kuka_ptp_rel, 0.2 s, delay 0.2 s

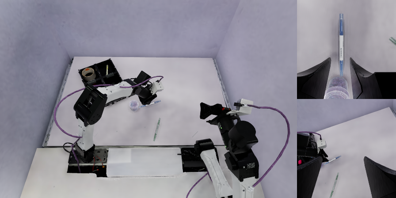R joints 9 11 55 -49 6 23, 136 -287 336, 100 4 -9, 1 -93 -38, 82. L joints -42 114 80 -24 17 25, 326 -27 57, 18 -55 -82, -95 -32 1, 36. Camera -183 2 942, 51 -3 -86, -2 -100 2

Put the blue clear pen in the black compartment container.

L: PTP_REL {A1 -0.18, A2 1.59, A3 -0.35, A4 1.90, A5 -0.07, A6 -0.12}
L: GRIP(36.4)
